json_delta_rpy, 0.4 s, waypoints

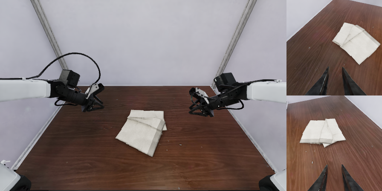R 340 -235 136, 24 69 -68, 94 -33 -1, 31. L 373 224 138, 31 -66 -68, -90 -43 1, 31. Camera -79 6 575, 77 0 -63, 0 -100 0

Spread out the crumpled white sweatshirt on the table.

{"right": {"position": {"x": 1.9, "y": 149.2, "z": -18.9}, "rotation": {"roll": -6.4, "pitch": 4.0, "yaw": -4.1}, "grip": 0.33}}
